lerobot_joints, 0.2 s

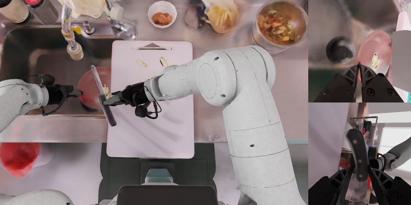R joints -171 103 104 -85 -2 -8 -58, 303 188 80, -19 92 -34, -17 31 93, 37. L joints 35 -11 5 -87 -122 36 -7, 368 319 -15, 27 -51 -82, 21 -80 57, 3. Camera 140 11 861, 21 1 -98, 1 -100 -1
{"right_j1.pos": -171.3, "right_j2.pos": 102.6, "right_j3.pos": 103.5, "right_j4.pos": -84.6, "right_j5.pos": -1.6, "right_j6.pos": -7.5, "right_j7.pos": -57.9, "right_grip.pos": 45, "left_j1.pos": 35.0, "left_j2.pos": -11.1, "left_j3.pos": 5.5, "left_j4.pos": -87.2, "left_j5.pos": -122.0, "left_j6.pos": 36.4, "left_j7.pos": -6.8, "left_grip.pos": 4}

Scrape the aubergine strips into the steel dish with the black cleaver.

{"right_j1.pos": -170.5, "right_j2.pos": 103.0, "right_j3.pos": 104.5, "right_j4.pos": -85.8, "right_j5.pos": 0.0, "right_j6.pos": -6.9, "right_j7.pos": -56.8, "right_grip.pos": 0, "left_j1.pos": 34.9, "left_j2.pos": -11.1, "left_j3.pos": 5.8, "left_j4.pos": -87.3, "left_j5.pos": -121.9, "left_j6.pos": 36.1, "left_j7.pos": -6.9, "left_grip.pos": 0}
